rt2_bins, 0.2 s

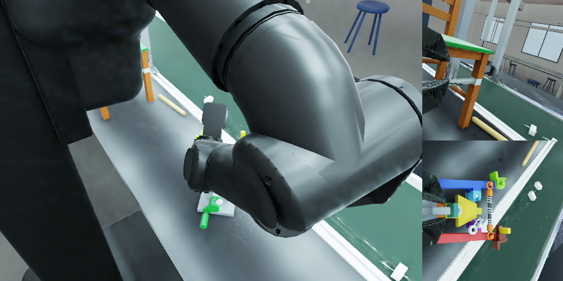R 161 -144 134, 49 50 -72, 72 -69 1, 23. L 77 358 192, 84 52 -17, 2 -34 -94, 27. Camera -169 -601 717, 42 62 -66, 83 -56 0

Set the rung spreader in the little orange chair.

0 128 128 123 125 130 128 192 128 128 128 128 128 128 183
